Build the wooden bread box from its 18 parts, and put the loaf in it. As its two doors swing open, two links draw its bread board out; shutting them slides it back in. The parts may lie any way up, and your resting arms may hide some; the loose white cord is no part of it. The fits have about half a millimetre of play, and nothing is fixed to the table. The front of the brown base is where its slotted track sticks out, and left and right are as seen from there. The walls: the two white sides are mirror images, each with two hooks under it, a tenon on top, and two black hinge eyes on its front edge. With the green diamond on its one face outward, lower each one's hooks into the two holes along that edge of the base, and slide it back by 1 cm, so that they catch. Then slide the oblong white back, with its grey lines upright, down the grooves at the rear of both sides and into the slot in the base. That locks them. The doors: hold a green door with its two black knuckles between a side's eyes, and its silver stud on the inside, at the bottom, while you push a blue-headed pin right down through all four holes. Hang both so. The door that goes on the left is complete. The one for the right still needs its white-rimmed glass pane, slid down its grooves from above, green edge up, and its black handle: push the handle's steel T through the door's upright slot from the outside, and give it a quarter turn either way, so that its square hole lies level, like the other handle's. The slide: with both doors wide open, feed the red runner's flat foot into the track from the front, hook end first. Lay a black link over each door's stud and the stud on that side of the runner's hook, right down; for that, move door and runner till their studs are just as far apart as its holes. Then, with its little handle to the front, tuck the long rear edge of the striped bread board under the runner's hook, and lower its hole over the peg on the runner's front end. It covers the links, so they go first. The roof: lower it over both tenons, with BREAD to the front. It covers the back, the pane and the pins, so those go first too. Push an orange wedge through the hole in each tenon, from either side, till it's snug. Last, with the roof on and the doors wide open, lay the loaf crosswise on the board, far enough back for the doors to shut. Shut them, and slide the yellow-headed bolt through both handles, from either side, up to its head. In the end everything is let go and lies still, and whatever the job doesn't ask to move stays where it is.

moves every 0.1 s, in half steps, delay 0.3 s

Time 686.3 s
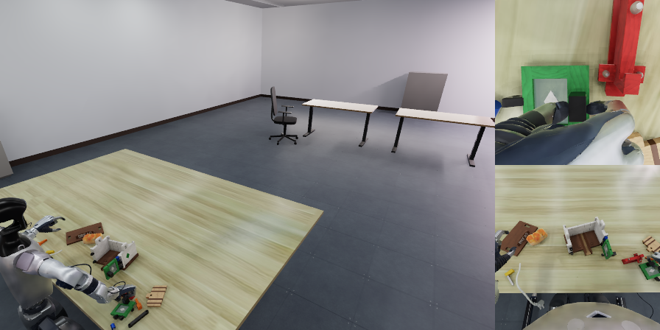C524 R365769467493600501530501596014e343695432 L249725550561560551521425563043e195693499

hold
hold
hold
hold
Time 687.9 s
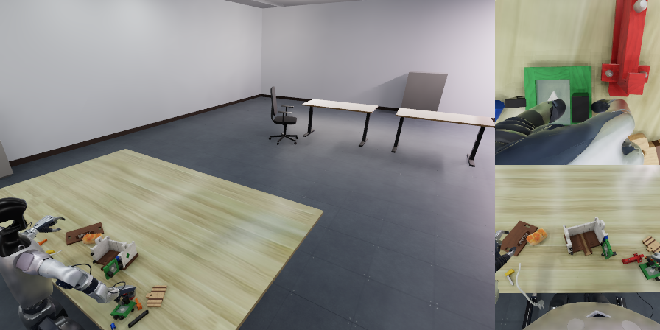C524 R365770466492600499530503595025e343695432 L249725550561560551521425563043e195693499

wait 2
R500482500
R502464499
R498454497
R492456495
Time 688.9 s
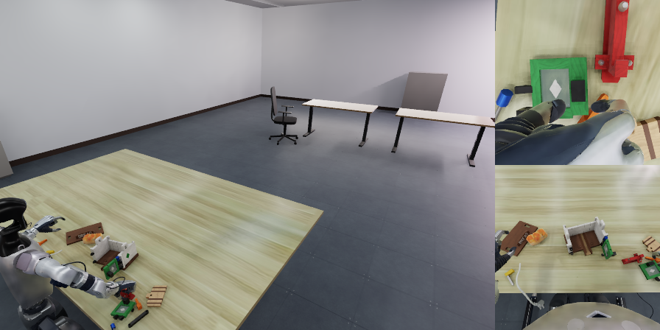C524 R367760465493600501533501594025e340689428 L249725550561560551521425563043e195693499

R495514425499540503500
R497520421501540502500
R496532424501538502500
R498534430499534503500
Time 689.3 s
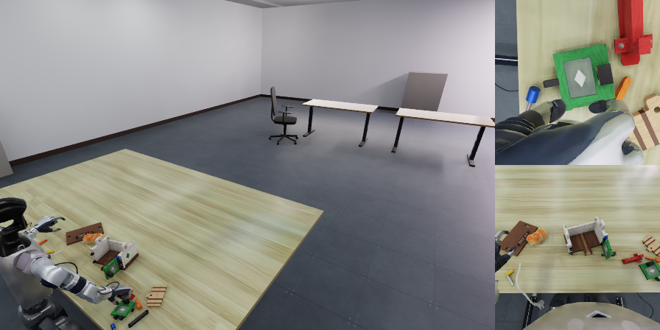C524 R367758456493600503549501587022e338685424 L249725550561560551521425563043e195693499

R501532438498530501500
R502528447498524501500
R500526455496520500500
R500522462497514502500
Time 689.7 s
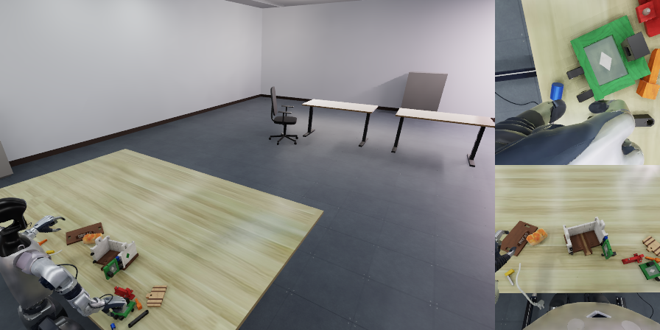C524 R366763445493600506566500575022e338687424 L249725550561560551521425563043e195693499

R497518466497512502500
R497516469497510502500
R495514470497510502500
R495514470496508500500
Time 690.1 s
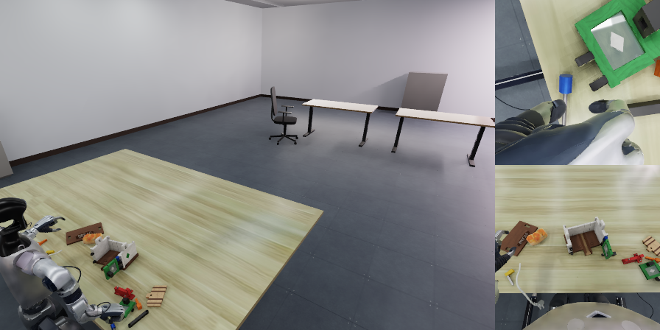C524 R367767440494600507574500568022e339689425 L249725550561560551521425563043e195693499

R495514470496508500500
R494514473495508503500
R495510477495506503500
R495506482495504503500
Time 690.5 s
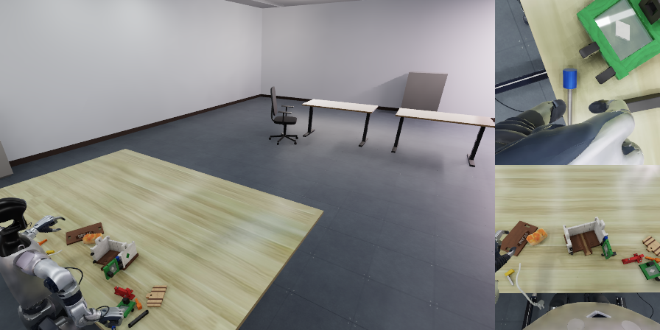C524 R367769437495600508577499564022e340691425 L249725550561560551521425563043e195693499

R494506483
R494504483
R492504484
R492504484
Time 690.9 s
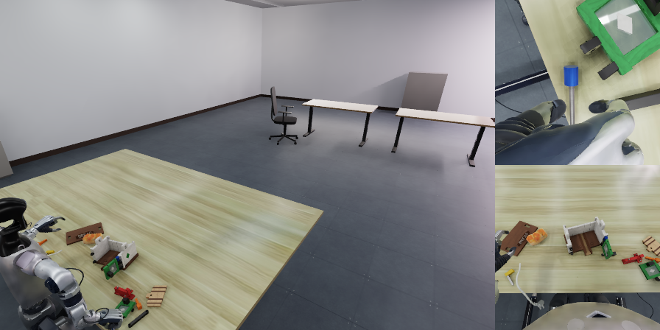C524 R367769436495599509579499562022e340692426 L249725550561560551521425563043e195693499

R494504487
R496502490
R498502494
hold
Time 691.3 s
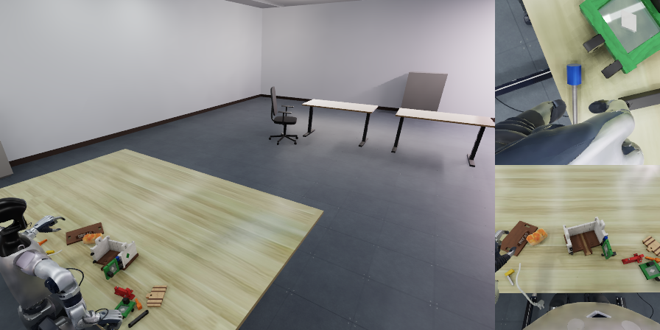C524 R366770435494600507579501562022e340692426 L249725550561560551521425563043e195693499

hold
hold
hold
R499512503
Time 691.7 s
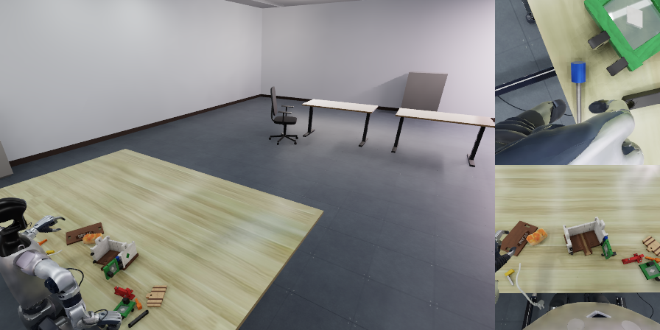C524 R366770434493600506579501561022e340693426 L249725550561560551521425563043e195693499

R499522503500498500500
R499528503
R503522501
R503514501
R503512501
R503514501
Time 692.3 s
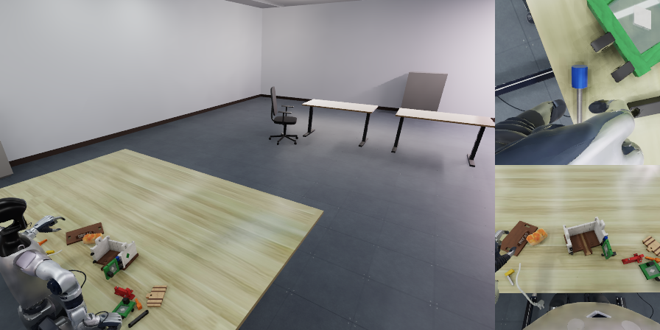C524 R366774435493600506578502562022e341696427 L249725550561560551521425563043e195693499

R501516502
R503514501
R503508501
R503506501
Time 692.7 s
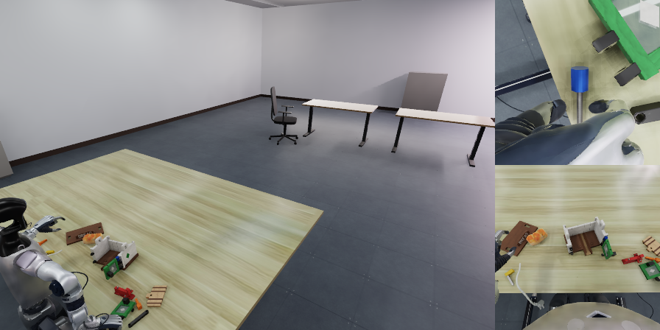C524 R366777434493600506578502562022e341699428 L249725550561560551521425563043e195693499

R501506502
R501506502
R501506502
R501506502
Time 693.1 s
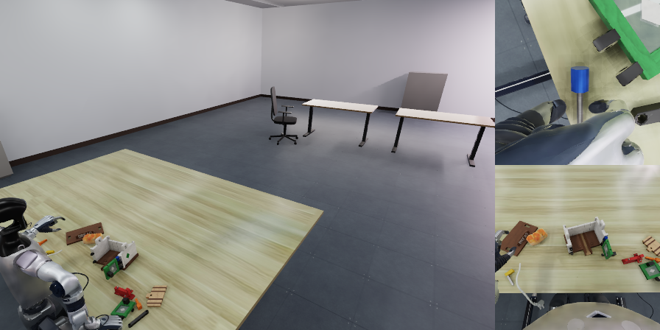C524 R366777434493599507578501562022e341700428 L249725550561560551521425563043e195693499

R501506502
R501506502
R501506502
R501506502
R501506502
R501506502
R501506502
R501510502499498498489
R501512502499498498489
R505510504499500498487
R503506505500500500492
R504504507
R504504507
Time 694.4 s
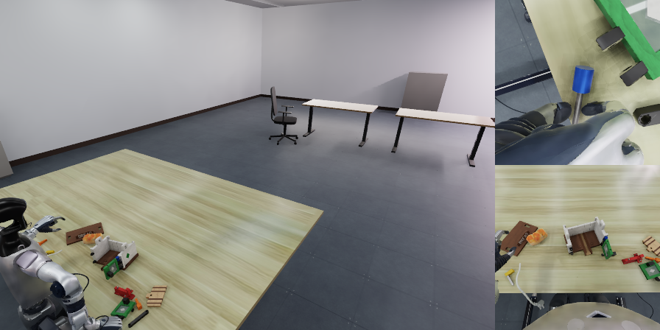C524 R365778434493600506578501563005e341701428 L249725550561560551521425563043e195693499

R504504507
R504504507
R504504507
R504504507
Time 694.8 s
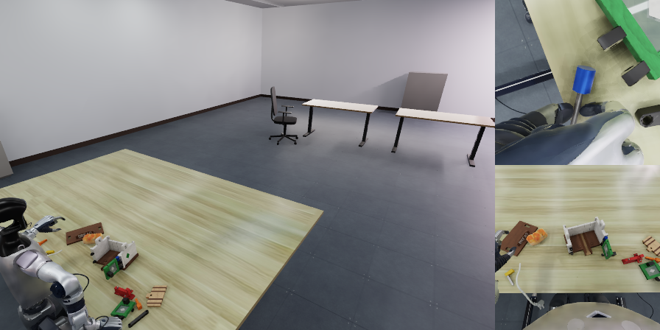C524 R365778434493599507578501562005e341701428 L249725550561560551521425563043e196693500

R504504507
R504504507
R504504507
R504504507
R504504507
R504504507
R504504507
R504504507
R504504507
R504504507
R503484505 L525510510489502505487
R499464503 L552522522479504511487
R493460504 L552530522474504514493
R477470517505498508497 L550540511469504518500
R468478535512496511497 L558538506467508519500
R468478539515498512497 L564524504471510514500
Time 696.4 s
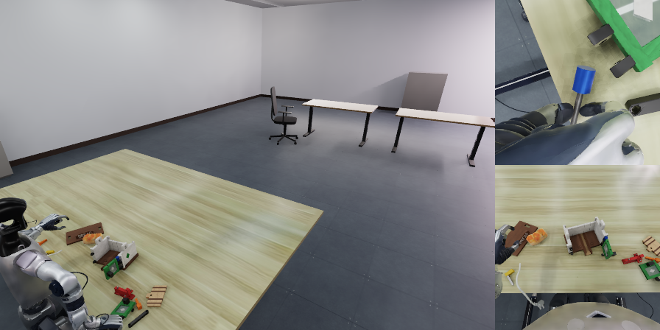C524 R367774434495600507579500561005e341698427 L256725553562563547524428565033e197695504

R461478551518498513497 L563520495475512516500
R457474563523498514497 L566512488475514516500
R454472570524498515497 L570502486478516514500
R451470572525498517497 L566496481482518516500
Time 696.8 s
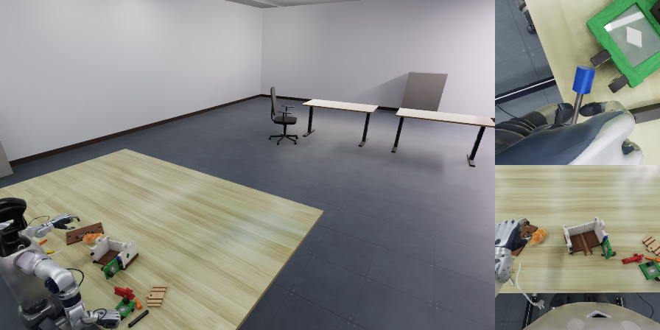C524 R362769439489598513579500561005e339691425 L268729555558575531534443575033e203702512

R452470573527498516497 L563490476485518517500
R450470575527496516497 L564482473485518517500
R450468575529498515497 L561478468487518518500
R450466575527498513497 L556476464490520518500
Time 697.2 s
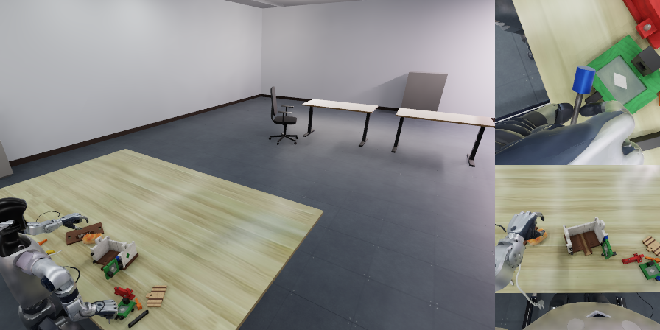C524 R355764449481595526579499561005e338688424 L282727552555582515546455576033e211706519

R450466575527500513497 L552474462490520518500
R451464576529500515497 L545472459493520519500
R454462577529500515497 L541468457496520519500
R453462575529498515497 L537468457499518520500
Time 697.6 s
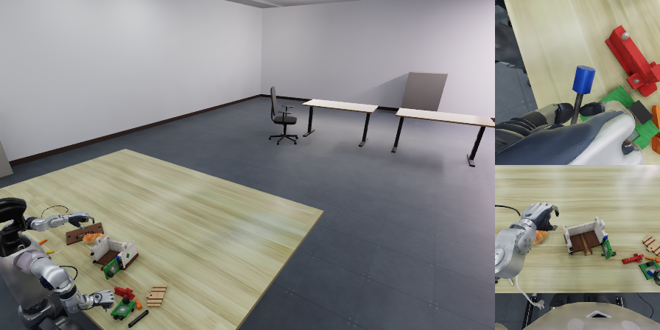C524 R348760459474589538579497561005e337686424 L291723546549587503558465573033e219705526

R451462576529498515497 L532468453500518522500
R448462578530498517497 L524468452501516521500
R450460577530498517497 L520468454502514522500
R449460576529498515497 L515470453504514521500
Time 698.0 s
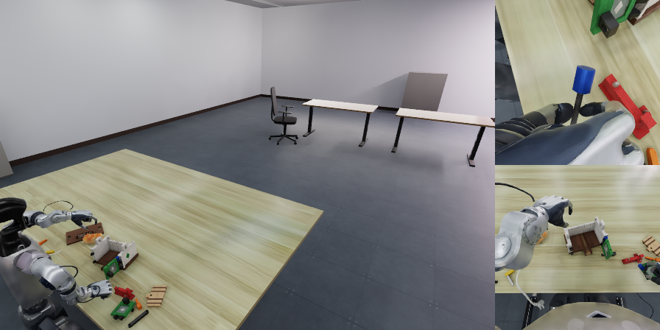C524 R341755469468580550580495560005e338687424 L299718538538592494571475565033e229699531

R449458576529498515497 L510470453507514522500
R449458576529498515497 L504472455505512523500
R450456575530500514497 L502482470504508517500
R450454575531500516497 L500492488501502509500
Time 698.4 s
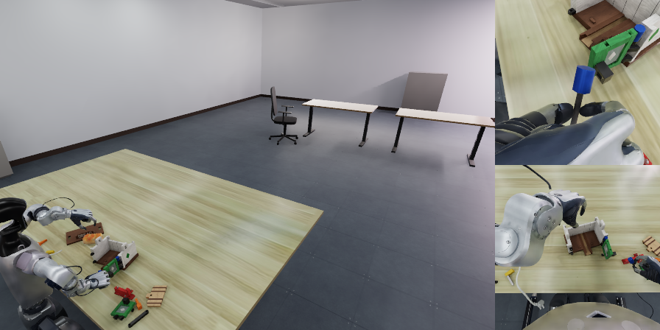C524 R332750482460568562581494559005e341690428 L303712528523597493582485556033e239690533

R449454573531498516497
R451452572530498514497 L503494501
R449452573530498514497e507548545 L506492501
R453452571530500514497e503550546 L506492501
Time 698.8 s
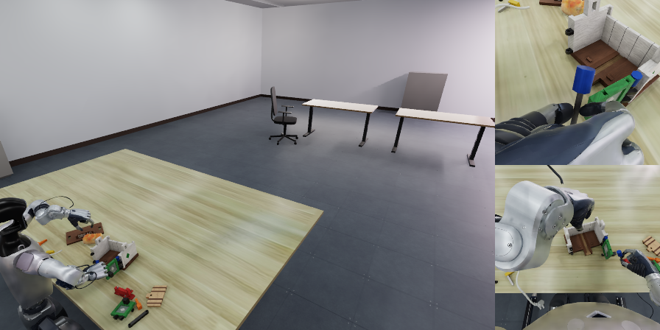C524 R324745494456554571582493557005e343697434 L303711524515599493585491552033e243686532

R454448572531500516497 L504492502
R455444574533500514497 L501496502
R460450568531500511497
R474458548523500507497
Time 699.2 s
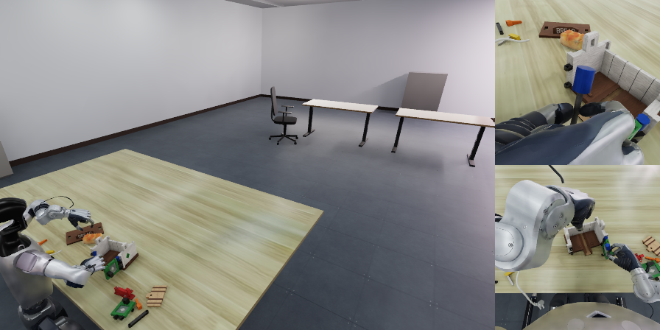C524 R316740505451539578583493555005e344705443 L303710524515599493585491552033e243685532

R478462540520500506497e488532522
R479462537520500506497e486534516
R475460539521498508497
R483456537523498502497
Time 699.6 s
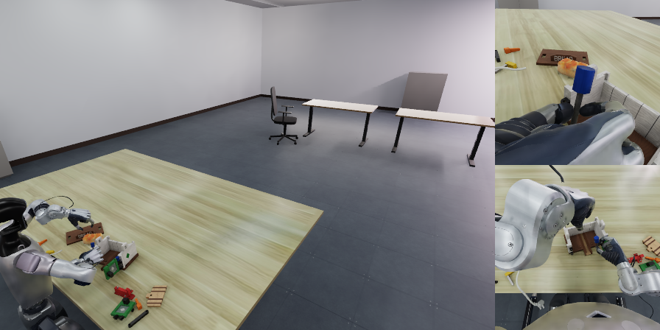C524 R311737513450529582584492554005e343711450 L303710524515599493585490552033e243685532

R485462529518498503497
R485464524518498503497
R486464523517500504497e487524506 Le501512502
R485466521517498504497e485528502 Le501512502
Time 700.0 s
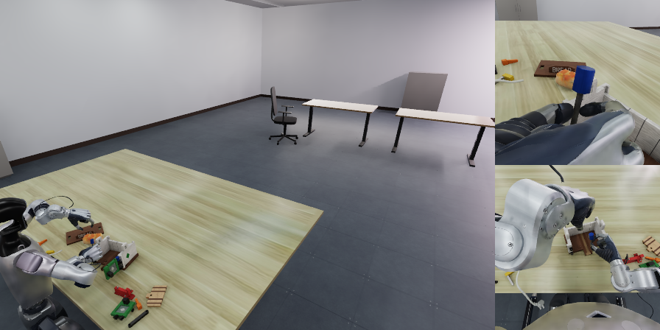C524 R308735517449523583584492553005e341716453 L303710524515599493585490552033e244685532

R488464522518498503497
R491460523519498500497 L501496502
R491466515514498500497
R495468510512498500497
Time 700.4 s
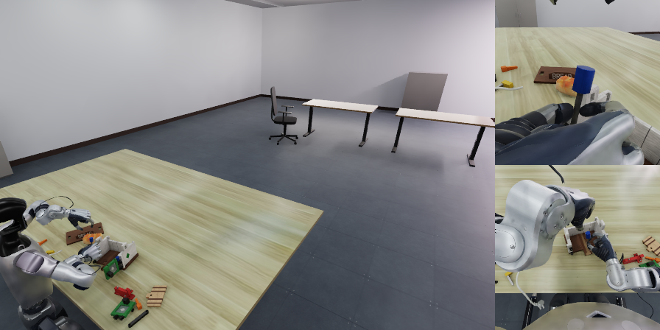C524 R306734520449519584585493553005e339720454 L303710524515599493585490552033e244686533

R495470508512498500497
R495470508513498501497e497506502
R494472506511498502497
R495470508512498500497
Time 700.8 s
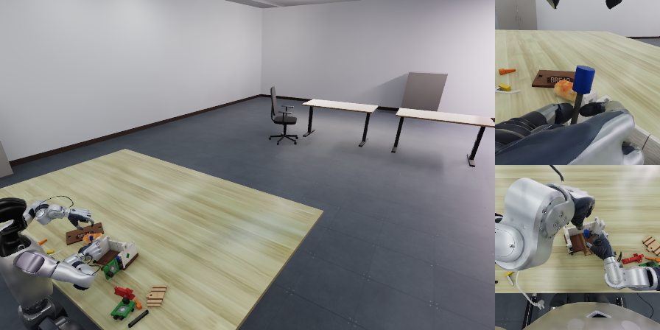C524 R306733521449517584585492553005e338721454 L303710524516599493585490552033e244686533

R493476504509498499497
R495486503506498501498
R498492501
hold
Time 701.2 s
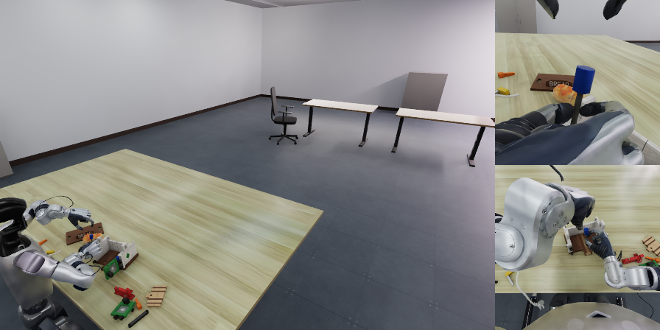C524 R305731522449515585585490552005e338721454 L303710524516599494585490552033e244686533

hold
hold
hold
hold
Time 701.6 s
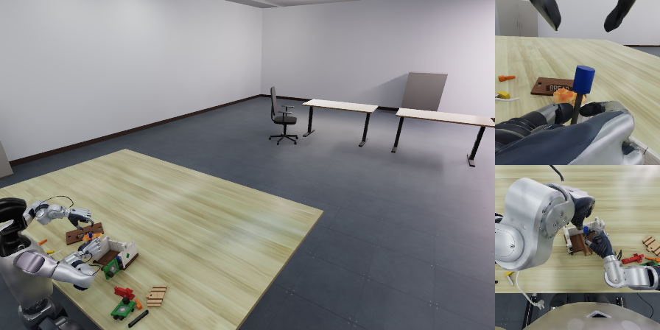C524 R305729522448513585584489553005e338721455 L303710524516599493585490552033e244687533

L504518500499500503500
L509532499
L512536500499500506500
L508532502
L504526502
L503522501
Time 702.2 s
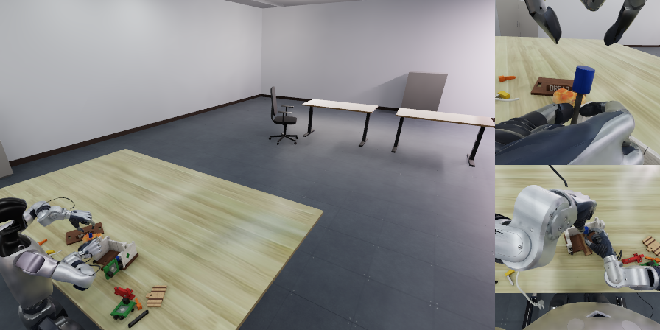C524 R305729522448513585584490553005e338721455 L304714523514599492585492552033e245688533

L502514499
L502514499
L500516500
L502518499
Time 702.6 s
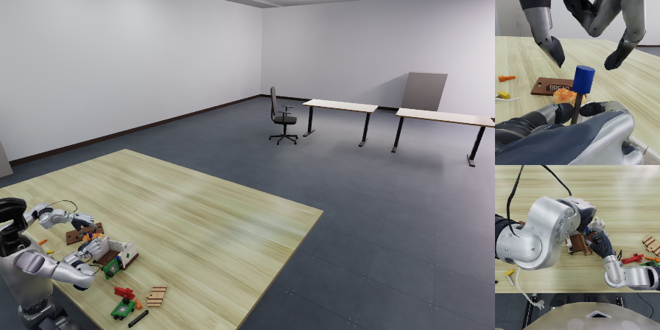C524 R305729522448513585584490553005e338721455 L305718523513599492585493552033e247691533

L502514499
L502508499
hold
hold
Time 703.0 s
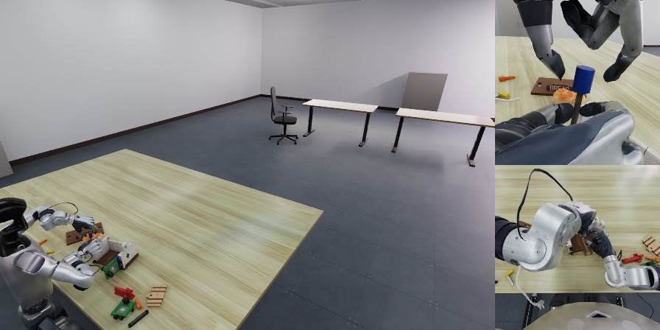C524 R305729522448513585584490553005e338721455 L306720523513599492585493552033e247692533

hold
L500500500500500500468
L500500500500500500468
L500500500500500500488
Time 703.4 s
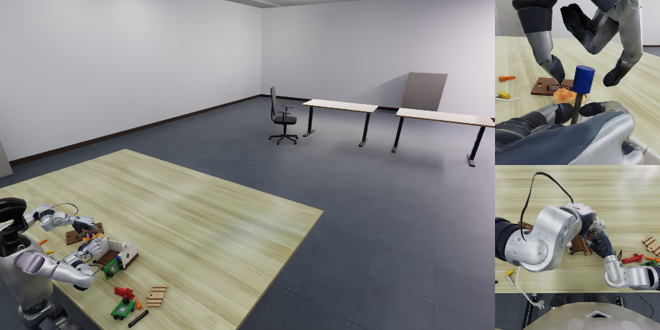C524 R305729522448513585584490553005e338721455 L306721523513599492585493552033e247693533

L500500500500500500488
L500500500500500500488
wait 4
R500500500500500500515
R500500500500500500515
R500500500500500500509
hold
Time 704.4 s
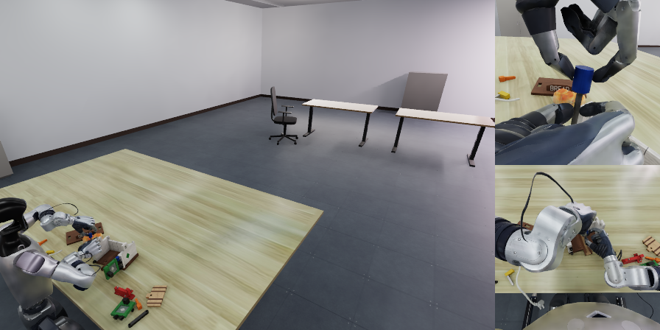C524 R305729522448513585584490553005e338721455 L306721523513599492585493552015e247693533

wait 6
R507498486
R515496476
R515494471
R504494481
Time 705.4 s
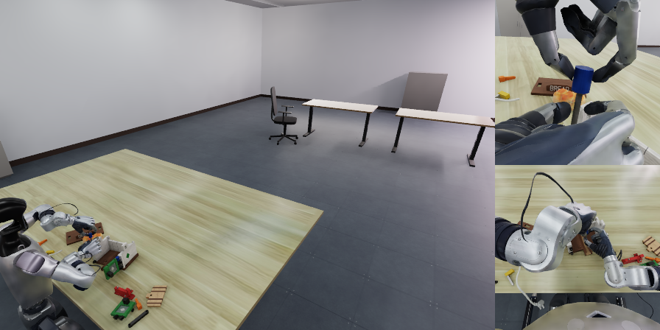C524 R306729522449513585584490553013e338720453 L306721523513599492585493552015e247693533

R502496485e498506475
R503496486e497506473
R509494485
R509490487
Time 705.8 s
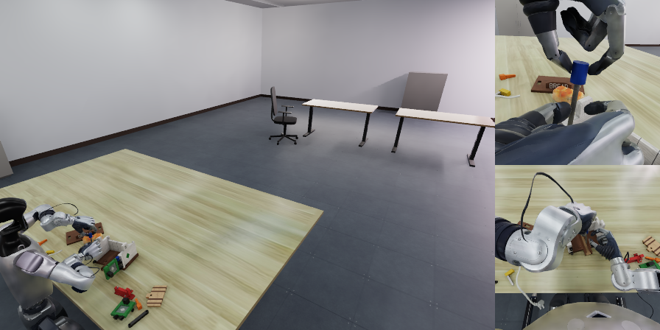C524 R308729518449513585585490552013e340719449 L306721523513599492585493552015e247693533

R507494486
R505494485
R504496488
R500496493
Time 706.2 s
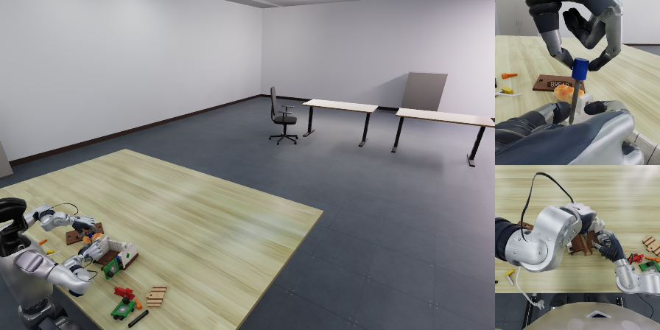C524 R310729515449513585585490552013e340718445 L306721523513599492585493552015e247693533

R499498498
hold
hold
hold
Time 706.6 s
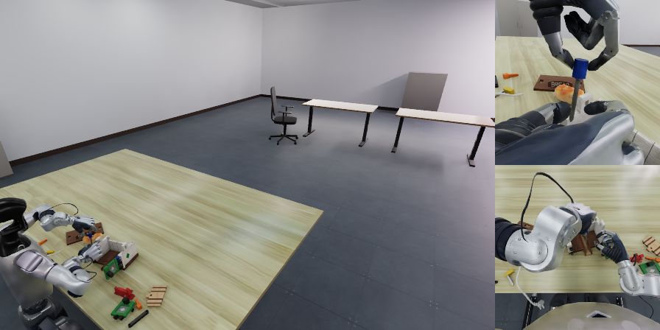C524 R310728514449513585584490553013e340717443 L306721523513599492585493552015e247693533

R518514498495510496528 L485506524505502497490
R538526497488518493528 L470512550510504494490
R551532498485524491516 L464514559513506491490
R556538495482526490500 L464512547516512492490
R557540492480526491500 L455514541516516495490
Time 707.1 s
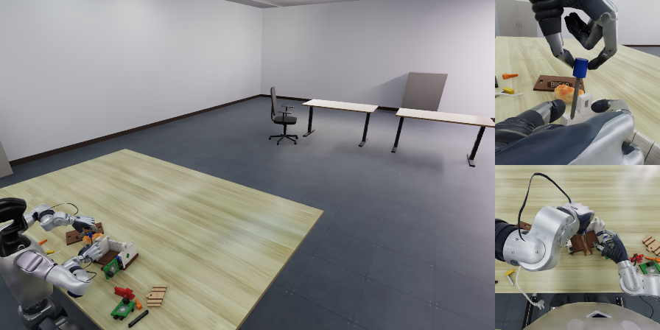C524 R312729514452515587586489550037e340717443 L302722528514599494584491554015e242694532

R555538489480524491500 L451516534514516496490
R554538484480524491500e493508481 L447518517512520500490
R556538481479526492500e490510478 L439520506511524502490
R555534482481524493500 L440520498509524504490
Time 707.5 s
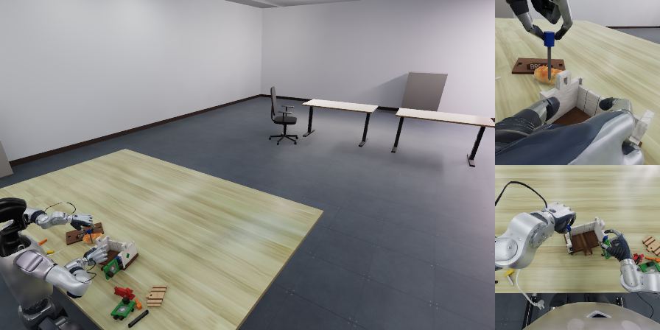C524 R321735513466526590592489538039e340717441 L294726537517599502586485548015e225695529

R556530481481524493500 L440520481503528505490
R560536471479526492500 L440520469498530508490
R553534471480524494500 L446520468495526510490
R554536466478524495500 L471514473494518506490
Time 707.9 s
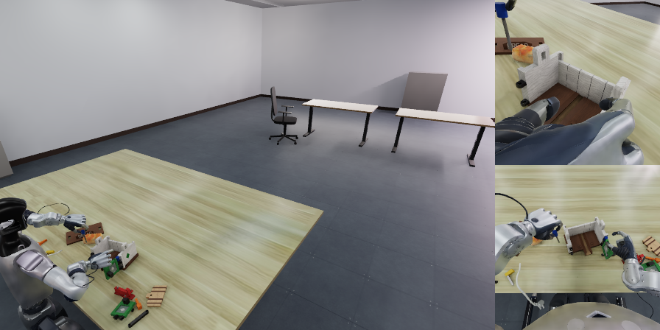C524 R329740510477535591595489528039e339718439 L283729539515599507591483539015e213691523

R557540459475526495500e490506478 L490512485494508502490
R550534463478522495500e488510477 L496508493
R548530460479522497500 L495508496
R553526457478524495500 L496508498
